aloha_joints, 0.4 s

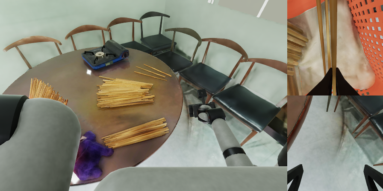R joints 6 13 0 -97 0 40 0, 585 -269 30, 73 -11 -67, 2 -98 18, 89. L joints -10 112 -48 -109 16 -2 -34, 259 494 111, 2 -8 -100, -93 -36 1, 5. Torso joints 700. Base. Camera 64 61 662, 70 -1 -71, -1 -100 1
[-0.171, 1.955, -0.841, -1.903, 0.282, -0.040, -0.585, 0.05, 0.113, 0.233, -0.006, -1.692, 0.006, 0.695, 0.001, 0.99, 0.700, 0.000, 0.000, 0.000]

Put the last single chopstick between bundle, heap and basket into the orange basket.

[-0.097, 1.824, -0.802, -1.811, 0.229, -0.015, -0.561, 0.00, 0.113, 0.233, -0.006, -1.692, 0.006, 0.695, 0.001, 0.99, 0.700, 0.000, 0.000, 0.000]
